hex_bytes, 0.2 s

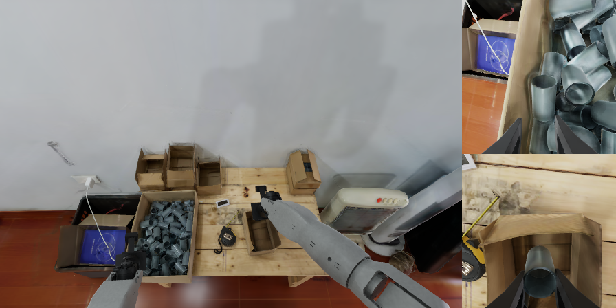R 131 941 380, -9 98 20, 99 7 11, 26. L -379 971 221, -28 83 48, 96 23 18, 29. Base. Camera 1084, 1 80 60, 100 -1 0

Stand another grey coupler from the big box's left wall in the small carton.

816814886802819809D1D7A18178547F67EE7FCACA800800800
